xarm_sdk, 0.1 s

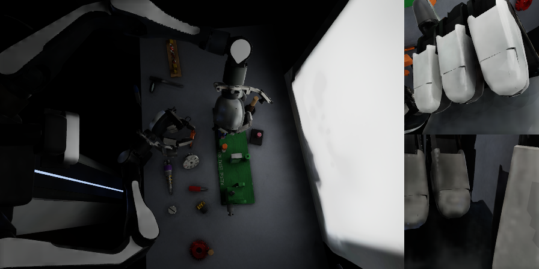R 344 127 49, 84 -20 -50, -31 -94 -15, 28, tips 34 99 69, 35 45 75, 22 72 5, 35 72 -11, 50 70 -24. L 510 133 153, 1 31 -95, -42 -86 -29, 89, tips 29 -131 75, 34 -14 79, 19 -71 12, 34 -70 -2, 41 -78 -26. Camera 358 -130 866, 3 29 -96, 99 -11 0
right.set_servo_cartesian([344.1, 126.8, 48.8, -162.7, -58.6, -33.4])
right.set_gripper_position(250)
right.move_thumb(33.6, 98.7, 68.9)
right.move_index(35.2, 44.6, 74.7)
right.move_middle(21.9, 72.2, 4.6)
right.move_ring(35.0, 72.3, -10.7)
right.move_little(50.5, 69.7, -23.8)
left.set_servo_cartesian([509.5, 133.2, 152.7, -162.9, 6.8, -23.8])
left.set_gripper_position(805)
left.move_thumb(28.6, -130.5, 75.3)
left.move_index(33.6, -14.1, 78.9)
left.move_middle(19.4, -70.6, 11.9)
left.move_ring(34.3, -70.1, -2.3)
left.move_little(41.0, -78.0, -26.3)

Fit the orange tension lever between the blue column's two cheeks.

right.set_servo_cartesian([342.9, 124.9, 39.7, -163.5, -58.6, -32.9])
right.set_gripper_position(0)
right.move_thumb(33.6, 98.7, 69.0)
right.move_index(35.2, 44.5, 74.7)
left.set_servo_cartesian([509.5, 133.0, 152.7, -163.0, 6.8, -23.8])
left.set_gripper_position(848)
left.move_thumb(28.8, -130.0, 75.3)
left.move_index(33.8, -14.7, 78.8)
